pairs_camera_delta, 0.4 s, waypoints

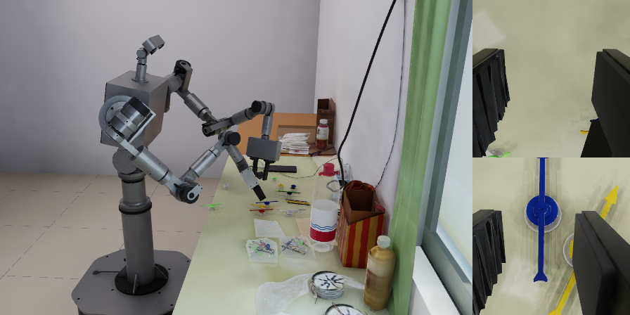R 100 153 1884, 49 79 38, 17 34 -93, 35. L 102 80 1988, -14 98 13, 85 19 -49, 43. Camera 843, 0 -94 -34

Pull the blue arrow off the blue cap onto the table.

R: position x=+0 y=+18 z=+10 rotation rx=+0.2 ry=+0.0 rz=-0.5 grip=-19 | L: position x=+1 y=+0 z=+1 rotation rx=+0.1 ry=-0.1 rz=+0.0 grip=-1
